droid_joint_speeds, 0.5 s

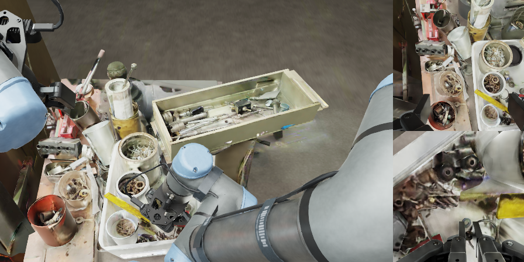R joints -32 -103 -132 -17 94 267, 359 109 31, 10 29 -95, 48 83 30, 11. L joints -45 -53 -111 -85 70 41, 368 308 417, 48 0 -88, 0 -100 0, 87. Camera -106 19 854, 69 0 -72, 1 -100 1

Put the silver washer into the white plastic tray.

[0.01, 0.03, 0.00, -0.05, -0.02, 0.00, 0.71, 0.00, 0.00, 0.00, 0.00, 0.00, 0.00, 0.00]
